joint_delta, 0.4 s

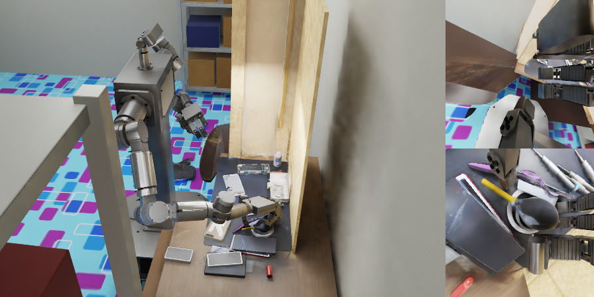R joints -72 53 -137 82 137 -13 65, 517 -325 32, -5 -6 -100, -96 -26 6, 92, tips -60 -43 149, -88 -147 147, -64 -167 144, -6 -90 64. L joints -35 -51 -94 130 -133 -47 -40, 181 204 111, 22 -2 -98, 71 -68 17, 21, tips -57 92 118, -57 116 114, -34 141 123, -11 105 31. Camera 494 -1623 1291, -8 82 -56, 99 10 0

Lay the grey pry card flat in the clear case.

R430535599511482457433501t500500500i500500500m500500500 L500500500500500500500501t500500499i500499499m500499500r500500500
